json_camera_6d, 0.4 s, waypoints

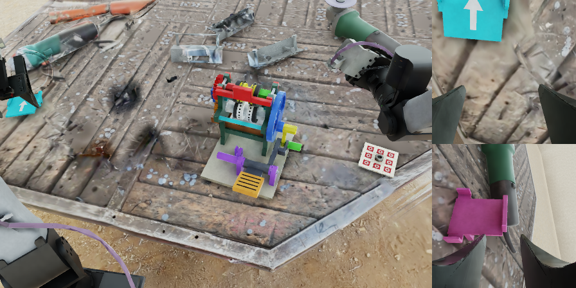R 385 -191 716, 5 -69 72, 42 -64 -65, 40. L -486 -91 740, 1 21 98, 96 -28 5, 86. Camera 558, -8 -62 -78
{"right": {"position": [0.385, -0.191, 0.716], "rotation": [-0.905, -0.337, -0.259, 0.422, -0.637, -0.646], "gripper": 0.040}, "left": {"position": [-0.486, -0.091, 0.740], "rotation": [-0.288, -0.935, 0.208, 0.958, -0.284, 0.052], "gripper": 0.086}}

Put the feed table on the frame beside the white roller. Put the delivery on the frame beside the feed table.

{"right": {"position": [0.388, -0.191, 0.716], "rotation": [-0.902, -0.352, -0.249, 0.424, -0.624, -0.656], "gripper": 0.040}, "left": {"position": [-0.530, -0.101, 0.789], "rotation": [-0.159, -0.976, 0.147, 0.987, -0.154, 0.039], "gripper": 0.087}}
